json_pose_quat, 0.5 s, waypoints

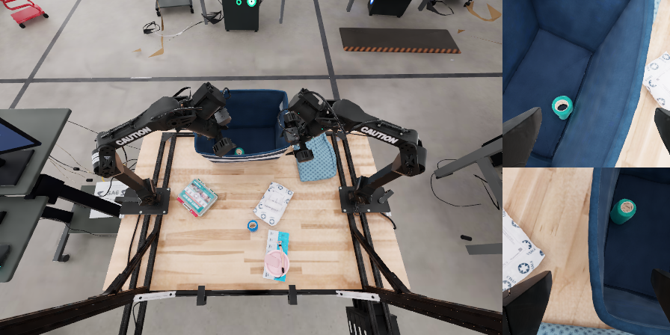R 140 -118 280, 9 51 -86, 93 26 25, 69. L 150 91 321, 22 -55 -81, -92 -38 0, 79. Camera -254 9 928, 42 0 -91, -1 -100 -1
{"right": {"position": [0.140, -0.118, 0.280], "rotation": [0.113, -0.558, -0.786, -0.242], "gripper": 0.069}, "left": {"position": [0.150, 0.091, 0.321], "rotation": [0.174, 0.790, -0.528, 0.258], "gripper": 0.079}}

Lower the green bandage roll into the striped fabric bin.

{"done": true}
